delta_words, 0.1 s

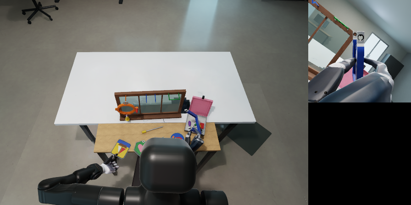R 244 982 470, -7 -32 95, 78 -60 -15, 13, tips 1 94 166, 1 131 180, -12 97 120, -32 101 120, -51 103 118. L -229 1203 384, 64 1 77, 0 100 -1, 25, tips -13 110 155, -14 160 161, 5 116 106, 20 117 104, 41 119 104. Camera 1200, 1 83 56, 100 -1 0

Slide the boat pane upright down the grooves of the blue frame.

R right 0 tipaway 0 close 13t500499500i500500500 L right 5 up 2 away 8 tipaway 1 open 6t500501500m500500500
